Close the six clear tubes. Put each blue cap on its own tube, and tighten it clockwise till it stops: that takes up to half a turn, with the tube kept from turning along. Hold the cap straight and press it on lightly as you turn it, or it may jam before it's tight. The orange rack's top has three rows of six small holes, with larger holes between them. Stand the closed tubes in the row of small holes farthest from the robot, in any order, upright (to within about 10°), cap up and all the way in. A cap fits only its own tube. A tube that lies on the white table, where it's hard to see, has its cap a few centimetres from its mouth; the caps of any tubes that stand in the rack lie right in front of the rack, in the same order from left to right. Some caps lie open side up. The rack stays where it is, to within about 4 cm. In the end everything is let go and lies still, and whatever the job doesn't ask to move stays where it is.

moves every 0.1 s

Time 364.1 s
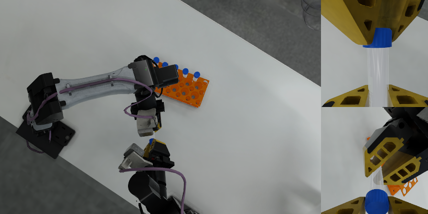C585 R498700241494561579564442550020 L496706249515561422401506486013

R500499501496534547490 L500493494
R501499501496534547490 L500493494
R501498501497535548490 L500493494
R501498501497535548490 L500493494
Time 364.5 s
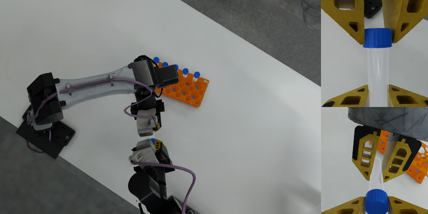C585 R497701240492562578593477528020 L496706249515561422401506486013

R501498501498524532490 L501493494
R501498502499514517490 L502492495498501497490
R502497502501507506490 L503492495499501496490
R502497502501502500490 L503492495499501496490
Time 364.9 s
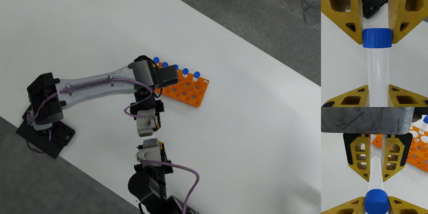C585 R496701239491562578598490519020 L495706249514561422401504485013

R502497502501506506490 L503492495499501496490
R502497502500511512490 L503492495499501496490
R502497502499515518490 L503492495499501496490
R502497502499518522490 L503493495499501496490
R502497502498522528490 L503493496499501496490
